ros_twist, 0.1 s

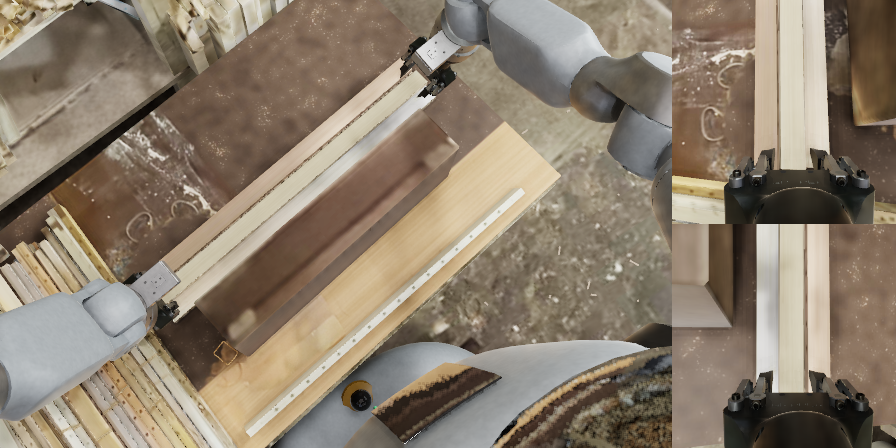R 527 -366 40, 18 17 -97, 97 16 21, 43. L 436 192 39, 23 -18 -96, -97 -16 -20, 43. Camera 113 60 1246, 22 -14 -97, -54 -84 0

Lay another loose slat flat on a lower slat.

right_twist: {linear: {x: 0.000, y: 0.000, z: 0.000}, angular: {x: 0.00, y: 0.00, z: 0.00}}
right_gripper: {position: 0.044}
left_twist: {linear: {x: 0.000, y: 0.000, z: 0.000}, angular: {x: 0.00, y: 0.00, z: 0.00}}
left_gripper: {position: 0.044}
